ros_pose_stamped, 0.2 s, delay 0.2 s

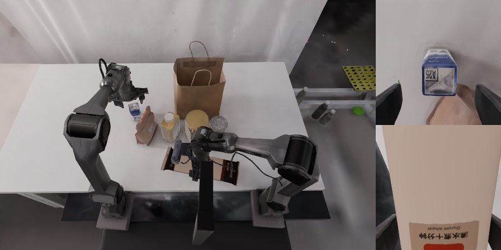R 116 -26 97, 1 0 -100, 97 -24 1, 84. L 384 258 135, 17 5 -98, 28 -96 0, 71. Camera -183 14 900, 51 0 -86, 0 -100 0
right_pose: {position: {x: 0.1155, y: -0.0258, z: 0.0973}, orientation: {x: 0.787, y: 0.617, z: 0.003, w: 0.003}}
right_gripper: {position: 0.0838}
left_pose: {position: {x: 0.3840, y: 0.2576, z: 0.1347}, orientation: {x: -0.986, y: -0.141, z: -0.087, w: 0.012}}
left_gripper: {position: 0.0707}

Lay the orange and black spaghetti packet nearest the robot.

right_pose: {position: {x: 0.1282, y: -0.0071, z: 0.0497}, orientation: {x: 0.737, y: 0.675, z: 0.010, w: -0.007}}
right_gripper: {position: 0.0436}
left_gripper: {position: 0.0720}
